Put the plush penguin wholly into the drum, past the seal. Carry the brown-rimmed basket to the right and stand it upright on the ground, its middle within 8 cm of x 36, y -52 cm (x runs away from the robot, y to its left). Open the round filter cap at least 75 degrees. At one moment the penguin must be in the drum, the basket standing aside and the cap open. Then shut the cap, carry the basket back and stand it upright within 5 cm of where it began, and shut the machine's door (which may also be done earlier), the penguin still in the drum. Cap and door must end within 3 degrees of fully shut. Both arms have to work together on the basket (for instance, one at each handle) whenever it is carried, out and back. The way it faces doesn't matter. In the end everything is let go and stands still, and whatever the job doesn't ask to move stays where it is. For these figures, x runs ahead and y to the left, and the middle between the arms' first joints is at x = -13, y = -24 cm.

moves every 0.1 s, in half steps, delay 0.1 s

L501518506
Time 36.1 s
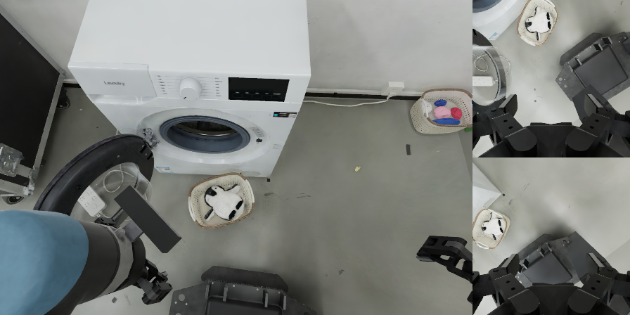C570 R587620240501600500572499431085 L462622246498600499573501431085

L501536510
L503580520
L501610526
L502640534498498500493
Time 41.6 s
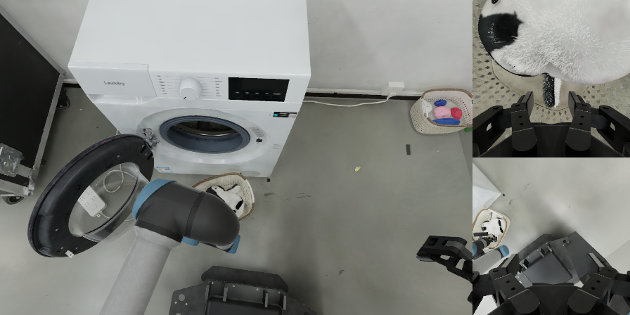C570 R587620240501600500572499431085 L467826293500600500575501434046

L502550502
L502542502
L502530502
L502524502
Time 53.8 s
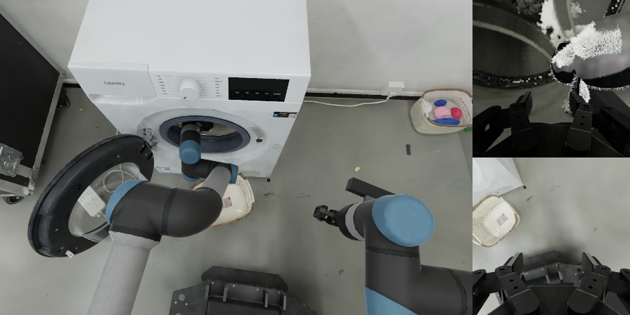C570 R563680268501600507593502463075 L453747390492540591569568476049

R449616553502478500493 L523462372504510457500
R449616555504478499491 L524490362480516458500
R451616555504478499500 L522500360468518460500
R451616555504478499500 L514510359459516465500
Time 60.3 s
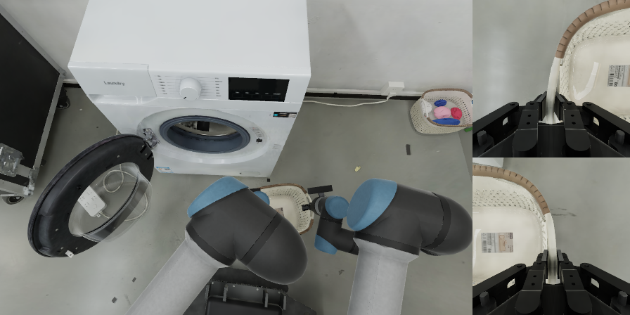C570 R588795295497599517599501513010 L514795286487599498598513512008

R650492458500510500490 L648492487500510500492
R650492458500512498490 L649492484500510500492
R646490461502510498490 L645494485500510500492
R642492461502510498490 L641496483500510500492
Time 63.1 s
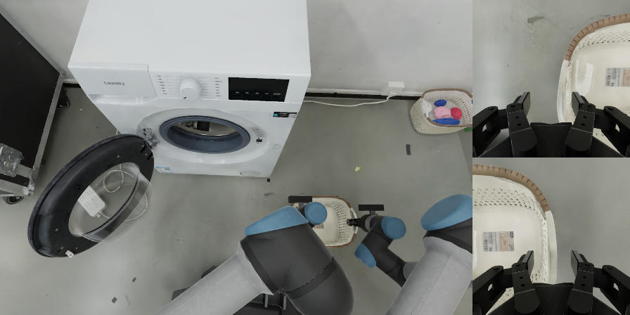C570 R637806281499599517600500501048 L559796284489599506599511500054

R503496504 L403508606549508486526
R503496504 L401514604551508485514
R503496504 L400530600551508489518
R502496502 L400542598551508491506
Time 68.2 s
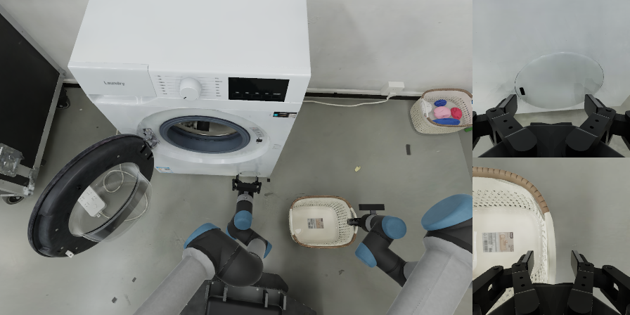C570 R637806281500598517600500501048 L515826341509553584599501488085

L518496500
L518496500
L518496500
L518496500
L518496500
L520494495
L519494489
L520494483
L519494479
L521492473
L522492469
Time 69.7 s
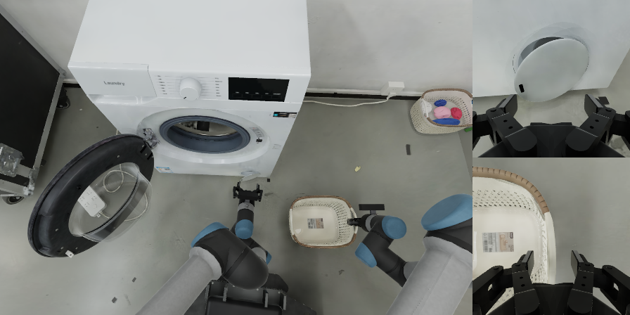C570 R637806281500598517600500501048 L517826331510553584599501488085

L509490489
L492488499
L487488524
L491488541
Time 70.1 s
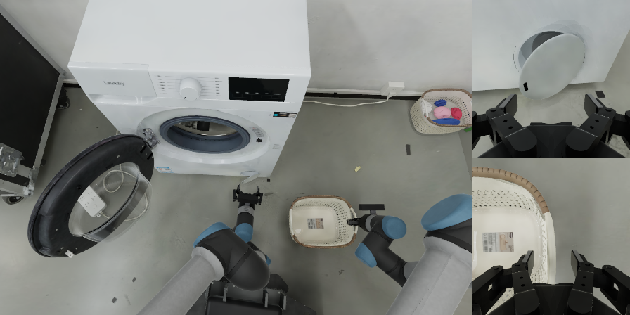C570 R637806281500598517600500501048 L516826328510554584599501487085

L503490550
L504494542
L515498520
L521498503
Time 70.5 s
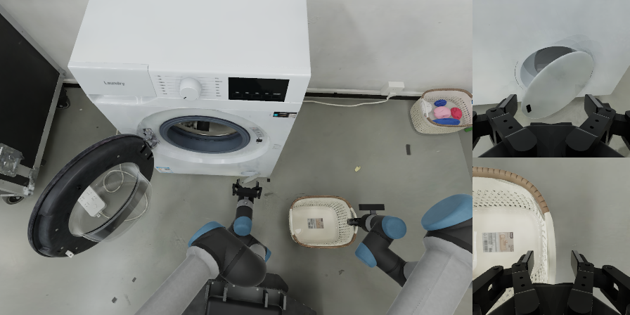C570 R637806281500598517600500501048 L516825335511553584599501487085

L523500477
L523500463498500500500
L526496452494500499500
L532492453492500499500
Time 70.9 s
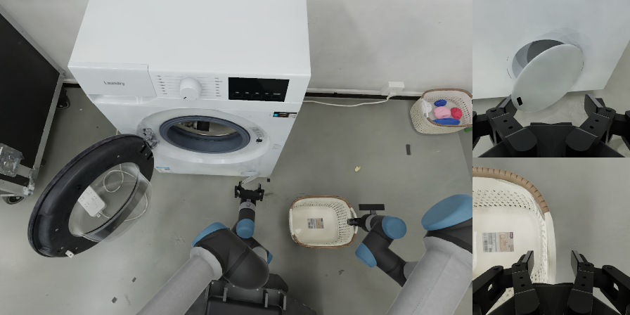C570 R637806281500598517600500501048 L519826331511554583599501487085

L540490454490500499500
L547490456488500502500
L547488458484500502486
L543484462484500502486
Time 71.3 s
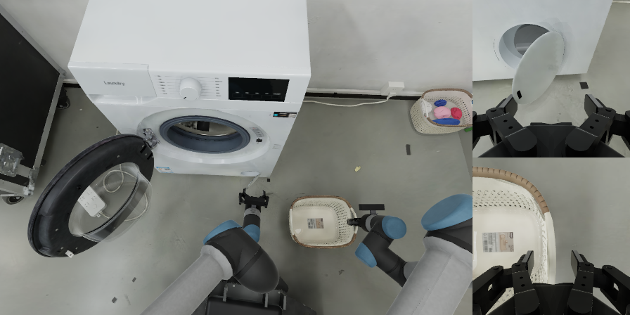C570 R637806281500598517600500501048 L525826321510561579599501487085

L542482470484500500468
L543482476484500500481
L542482484486500500468
L541482489488500502483
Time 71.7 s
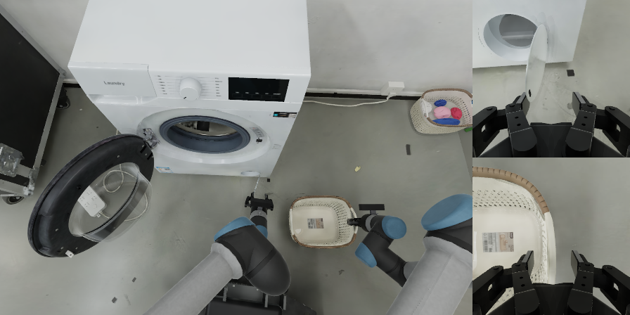C570 R637806281500598517600500501048 L531825315509569572599500487053

L530486496494500501487
L518490502
L509492505
L508492503
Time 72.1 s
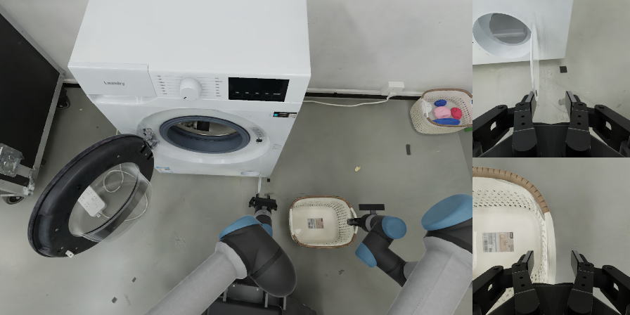C570 R637806281500598517600500501048 L534824314508572569599501487038

L506492503
L506492503
L506492503
L506492503
L507492505
L506494503
L504496503
L504496501
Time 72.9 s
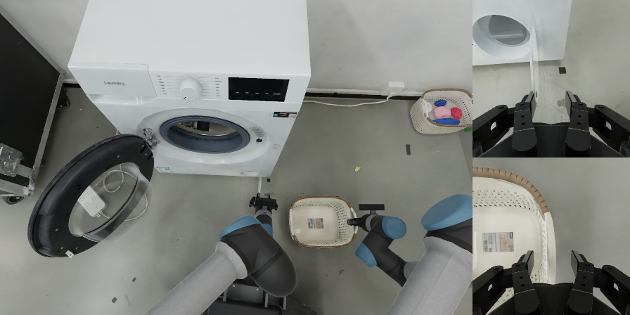C570 R637806281500598517600500501048 L534823314509572569599501487038

L502496502
L502496502
L503496504
L504496503
L504496503
L502496502
L503496504
L503496504
L504496503
L502496502
L503496504
L503496504
L504496503
L502496502
L503496504
L487496506
L471496510
L444498516504496499509
L428500520506496499509
L414502523510492499524
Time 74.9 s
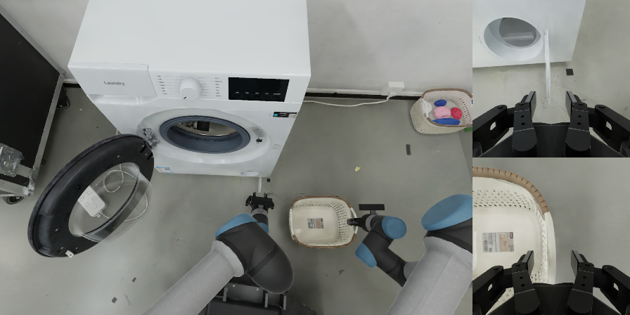C570 R637806281500598517600500501048 L528823316508571570599500488043

L412504524512490498516
L415504531514488498529
L416506537516488500517
L424504548518486500522
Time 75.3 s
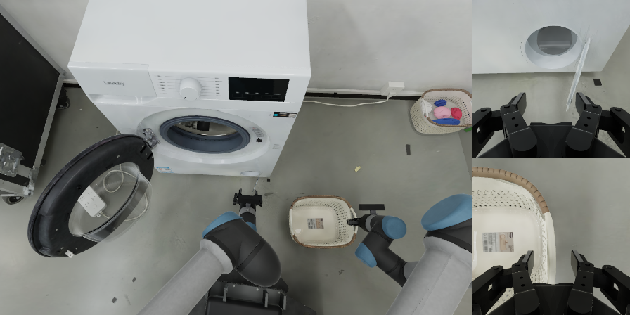C570 R637806281500598517600500501048 L514823321505565576600500494070

L428504554518484500509
L445504556516486500507
L456504552514490502500
L472508546510494503500
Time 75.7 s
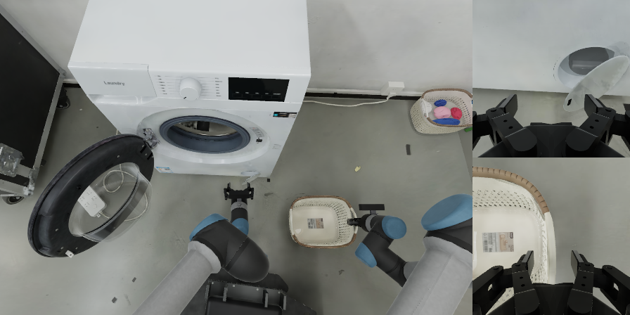C570 R637806281500598517600500501048 L503822332498556583600500502085

L479508541506498501500
L486512530
L488512520
L491512511
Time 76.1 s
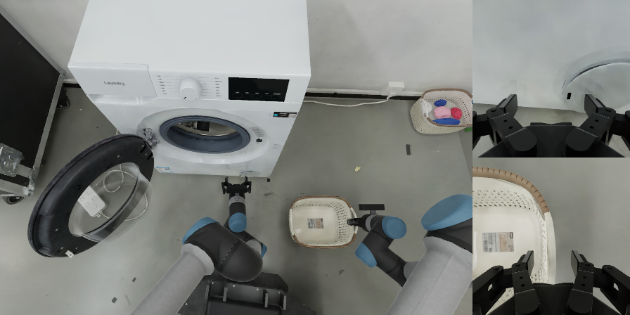C570 R637806281500598517600500501048 L500823339497553585600500504085

L493512507
L495512505
L495512505
L494510503
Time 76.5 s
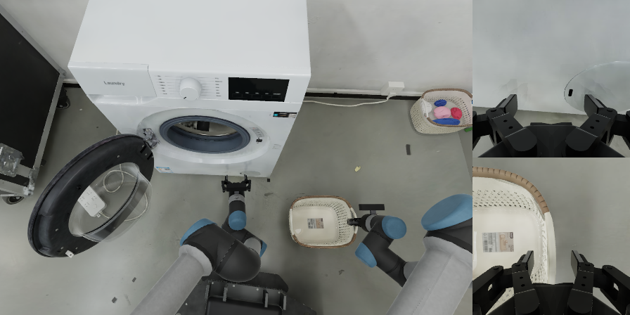C570 R637806281500598517600500501048 L500824341497553585600500504085

L494508499
L494506497
L494506497
L494506497
L494506497
L494506497
L494506497
L496504499
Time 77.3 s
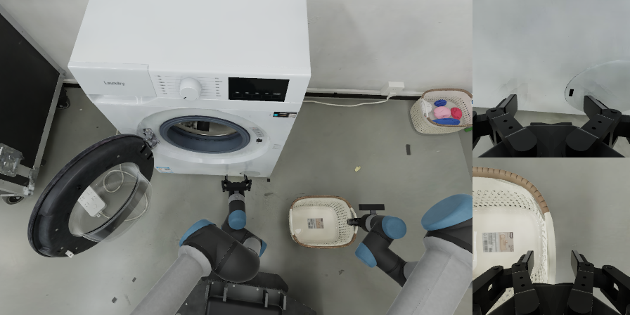C570 R637806281500598517600500501048 L500825342497553585600500504085

hold
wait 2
L500492484
L500482468
L507466449
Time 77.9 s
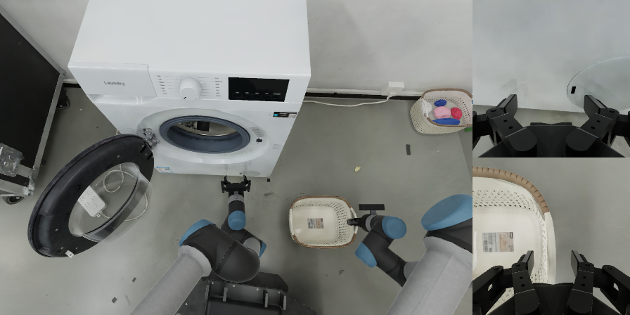C570 R637806281500598517600500501048 L499825340497553585600500504085

L515454446500500500500
L540438434484498500493
L561430427468498502493
L584416418456498502486
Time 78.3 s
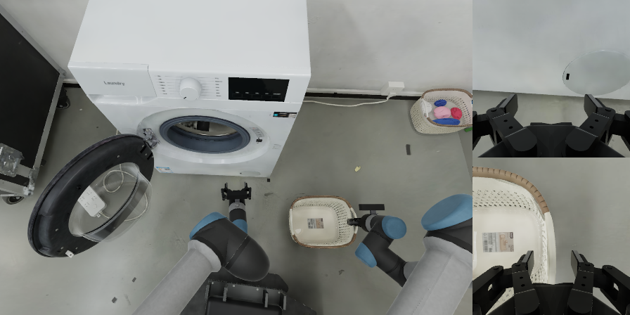C570 R637806281500598517600500501048 L502818328495559581600502505081

L592412415454498502492
L595408411452498502485
L595410411452498504492
L595410409452500504485
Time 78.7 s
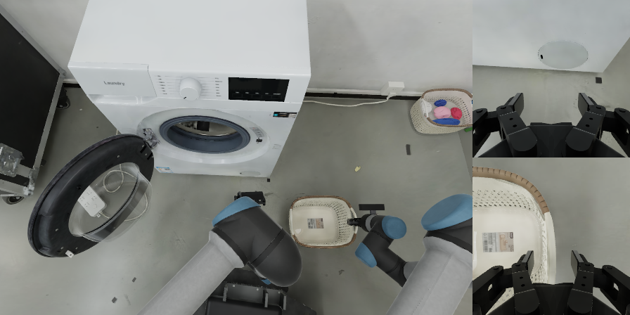C570 R637806281500598517600500501048 L518802310492582557600507505062

L595410409450498503492
L605422409450498503487
L616436414450498503493
L629464424456500502494
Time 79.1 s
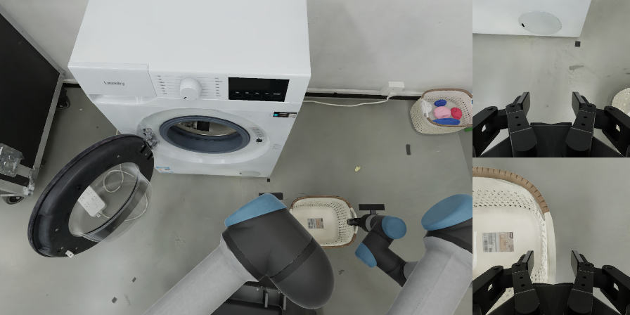C570 R637806281500598517600500501048 L535789293488595528599511504049

L635482434460500499500
L624498449468500500500
L610500459472500500500
L579500475482500500500
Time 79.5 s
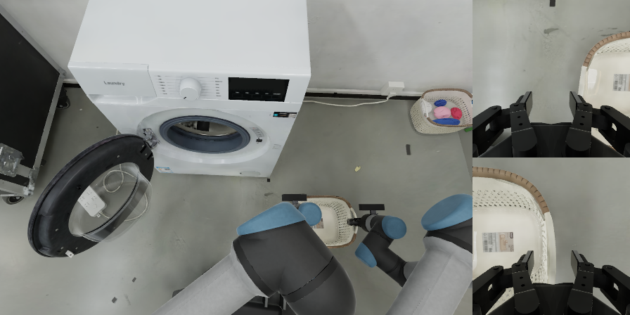C570 R637806281500598517600500501048 L554788284487599507599513502048

L556502481488500500500
L527500488
L515500492
L505500495
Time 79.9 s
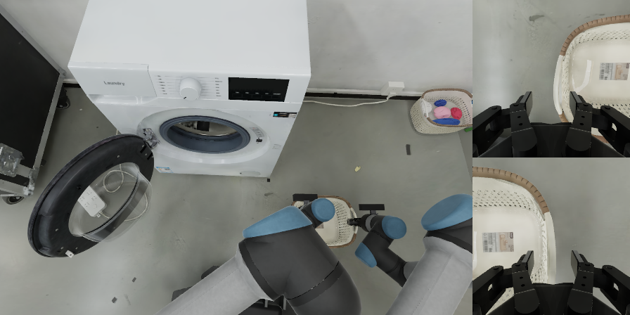C570 R637806281500598517600500501048 L562788281487599500599513501048

L505500495
L503500496
L503500496
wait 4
R500502500 L500512500
L500526500
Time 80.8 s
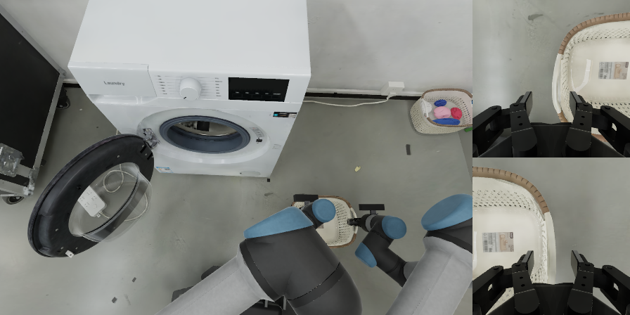C570 R637806281500598517600500501048 L563789281487599500599513501048

L500550500
R500504500 L500562500
R500506500 L500566502
R500506500 L500558502
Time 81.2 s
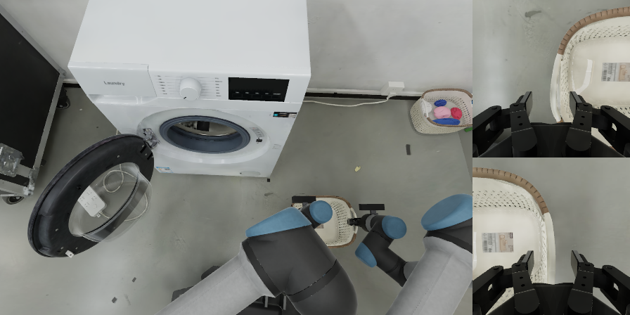C570 R637806281500598517600500501048 L563797281487599500599513501048

R498506498 L502546502
R498506498 L500536500
R497506496 L500524502
R498506498 L500520502
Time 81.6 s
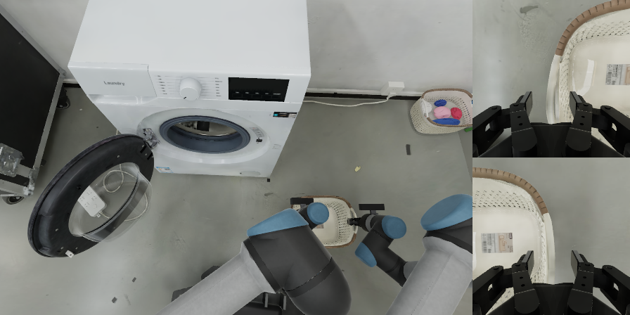C570 R638806281500598518600500501048 L563806280487599500599513501048

R498506498500500500491 L502514502500500498492
R498508498500500500491 L500510500500500500492
R497506496500500500460 L500502502500500500460
R497504496498500500460 L498500502500500500460
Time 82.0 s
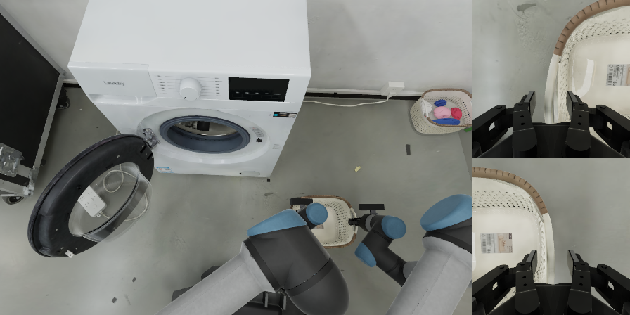C570 R638807281500598518600500500039 L563807280487599500599513501040

R498502498498500500461 L498500502500500500461
R498502498500500500476 L500498502500500500476
R498500500502500500490 L501498504500500500490
R498500500500498500490 L501498504500500500492
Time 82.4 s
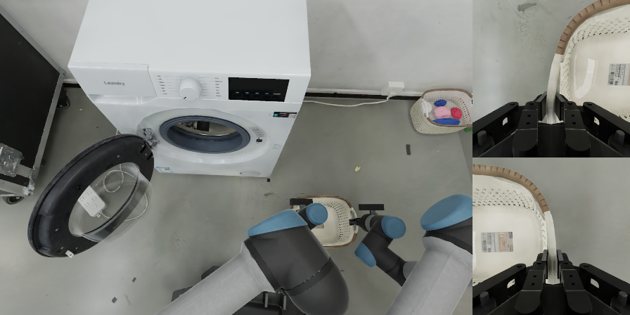C570 R637807281500599517600500500010 L563807280487599500599513501008

R498500500500500500490 L501498504500500500492
L501498504500500500492
L501498504
L501498504
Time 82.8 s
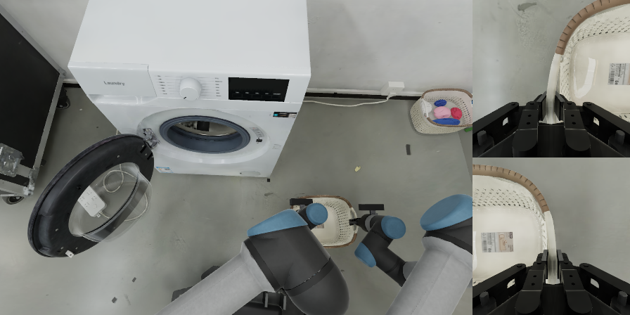C570 R637807281500598517600500500010 L563807280487599500599513500008

L501498504
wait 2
R498484498 L500482502
R498466498 L500464502
R476436505500498500490 L478434503
R457420514500496500490 L459416507500496498492
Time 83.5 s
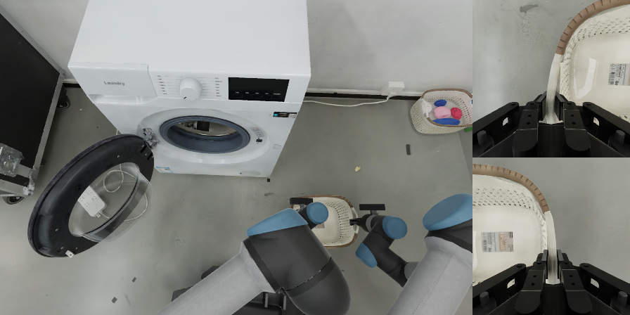C570 R637803281500598517600500500010 L562804280487599500599513500008

R409440528500492500490 L413436513502494498492
R380470538500490500490 L383468517502490500492
R354496543500490500490 L359492519502490500492
R354496543500490500490 L357492519500490500492
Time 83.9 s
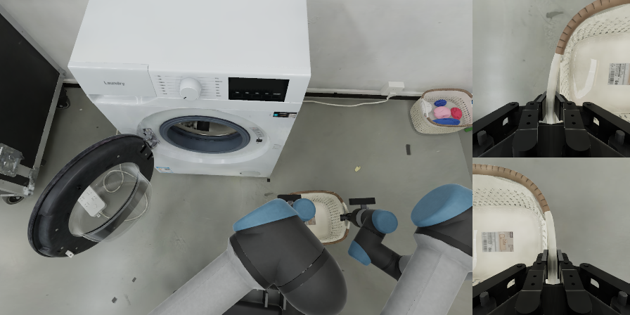C570 R620795286499598517600500505010 L546795282487599499599513504008

R356496543500490500490 L359492521500490498492
R356496543500490500490 L359492521500490500492
R357496545500490500490 L361492520502490500492
R355496545500490500490 L359492521502490500492
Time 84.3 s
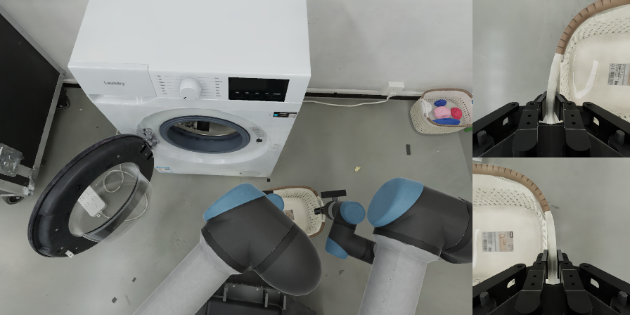C570 R594794293498599517599501511010 L520795285487599498599513511008

R355494547500488500490 L361492520502490500492
R355494547500490498490 L359492521502490500492
R355494547500490498490 L361492520502490500492
R355494547500490500490 L360492523502490498492
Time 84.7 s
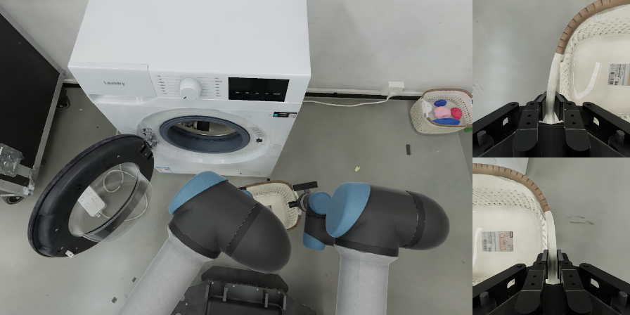C570 R567794301497599516598500518010 L494794288487599497598513517008

R355494547502488500490 L359492521502488500492
R353494548502488500490 L359492521502490500492
R357494545502490500490 L363494520500490500492
R358496541500490500490 L365494520500490500492
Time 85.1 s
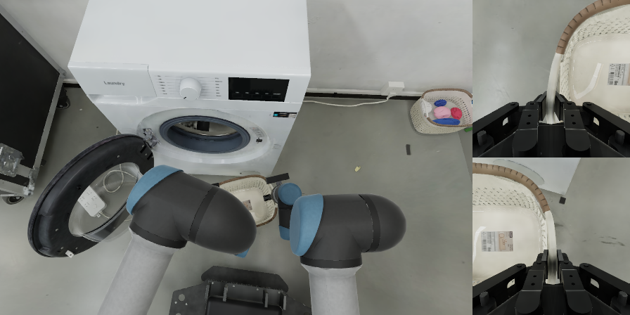C570 R541794309496598517597500524010 L469794291488599497596513524008

R381506534500492500490 L387502517502490500492
R403518529498492498490 L407510514502492500492
R446540515 L447534511
R471558506 L471552506
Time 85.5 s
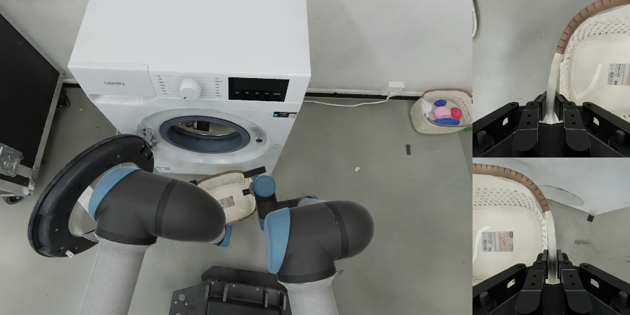C570 R520795315495598517596500529010 L449795293488599496595512529008

R494562497 L492558501
R498554498 L496550501
R500536498 L500536500
R500528498 L500528500
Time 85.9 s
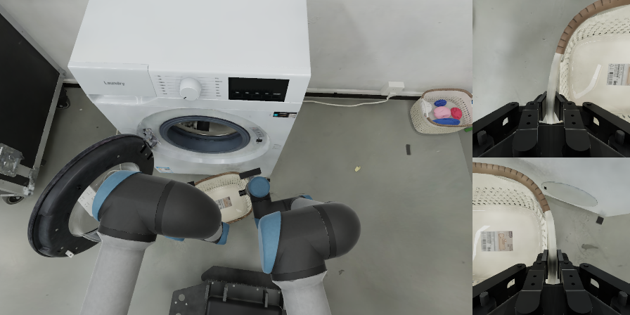C570 R518804316495599516595500530010 L447804294489599496595512529008

R500516498 L500514498
R500510498 L500508498
R500504498
R502504498
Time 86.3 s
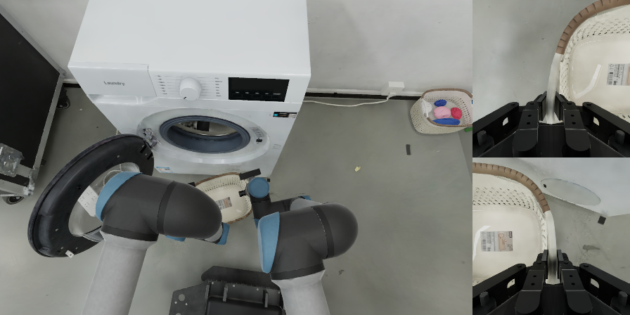C570 R518807316495599516595500530010 L447807294489599496595512529008

R502504498
R500502498
hold
R500500498500500500514 L500498500500500500514
R502500498500500500508 L500498500500500500510
R502498498500500500526 L500496500500500500529
R500496500500500500518 L500494502500500500520
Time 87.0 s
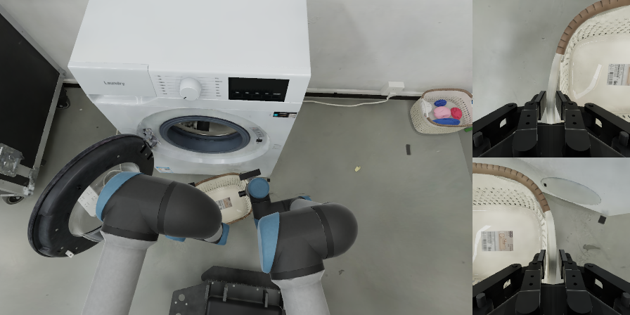C570 R518807315495599516595500530019 L447807294489599496595512529018

R500494500500500500529 L500492500500500500529
R500490502500500500522 L500488502500500500517
R500464502500500500512 L501462504500500500512
R501440504 L503436506
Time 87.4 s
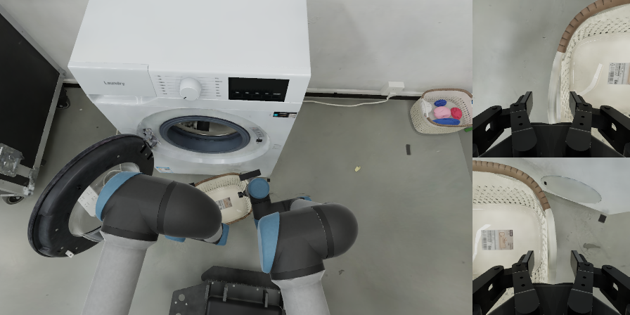C570 R518806315495599516595500530048 L447806293488599496595512529048

R513404490500504500500 L503396492502510500500
R527386474498508500500 L503374477502518498500
R551382445494514499510 L506358453503534496500
R568392431492518499510 L509360442503544494500
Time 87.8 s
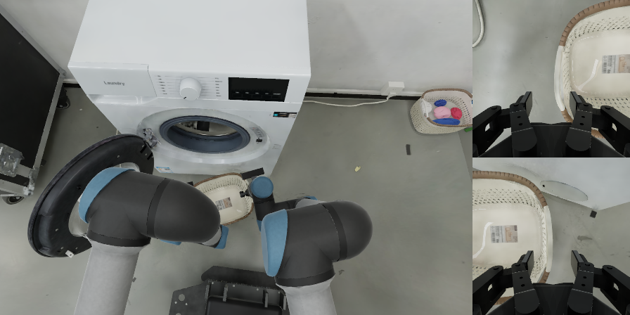C570 R522788310496599514597501526049 L447786289489599497597511520048

R578400417492522499516 L503362433503552492500
R578402417492522499507 L498362438503552492500
R578402417490522499514 L484360442503546492506
R578402417490520499508 L475358447503538494506
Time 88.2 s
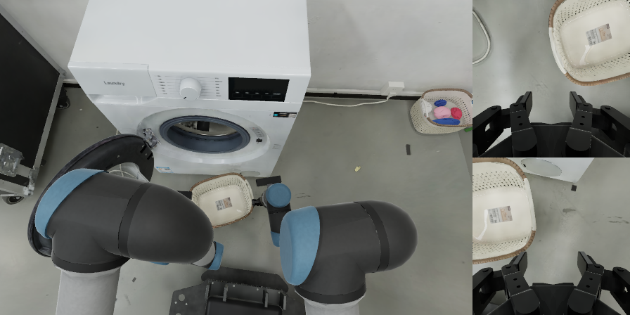C570 R534773296498600509599501515065 L446765278493600501599507492049

R578404417492520499513 L460358455503532496511
R576408417492520499506 L454360458503530496506
R566420431492518499510 L448362460503532496511
R555430442494516499505 L448362458501532494506
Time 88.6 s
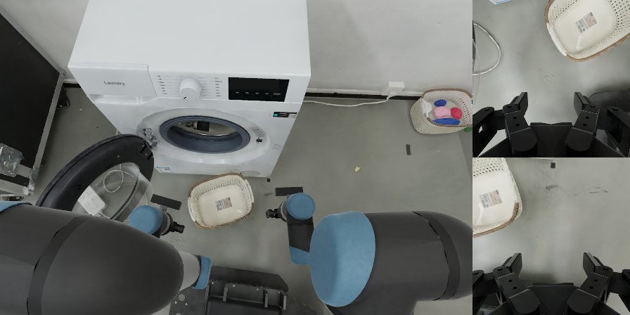C570 R547757280499600503600501502078 L439740270496600504596505471060

R539450461496510499506 L448362458501532496511
R528464470498508498500 L448362458501530494506
R515482488 L448362458503530496511
R507490495 L446362459503530494506
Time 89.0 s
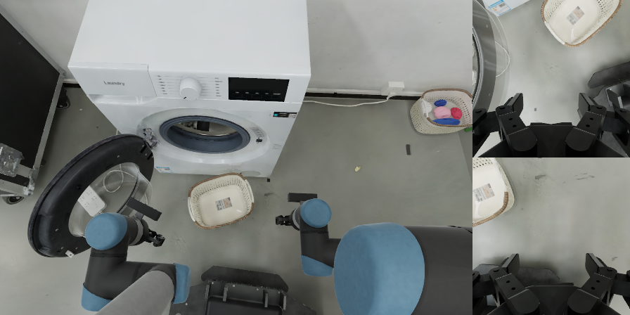C570 R554749272500600500600500495084 L428712262501600505587502451071

R502496502 L441364465503532496512
R502496502 L436364474503532494507
L425370496505538493508
L417374511505546491500
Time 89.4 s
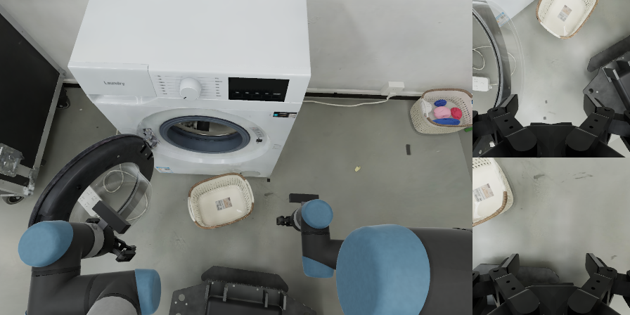C570 R555748273500600500600500495084 L417688256506600506575500434083

L406388535507552491500
L403394547507554489500
L397410562509554489500
L396418568509554489500
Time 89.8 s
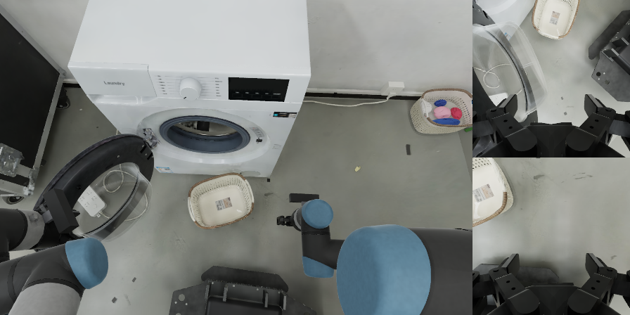C570 R555748273500600500600500495084 L402672263513599507553499415085

L391440579508550483500
L392452585507546477500
L391476593504542471500
L392486597506540471500
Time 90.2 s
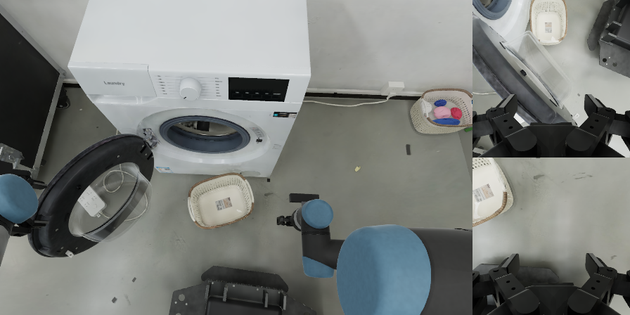C570 R555748273500600500600500495084 L382661277526596505525499403085

L398506596504538469500
L403516591506538467500
L434552563503526477500
L461578539502514488500
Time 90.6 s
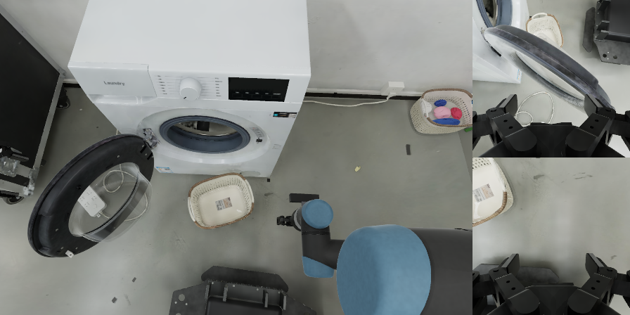C570 R555748273500600500600500495084 L364662294544590500501499400085

L493596511
L502592502
L507572493
L507552495
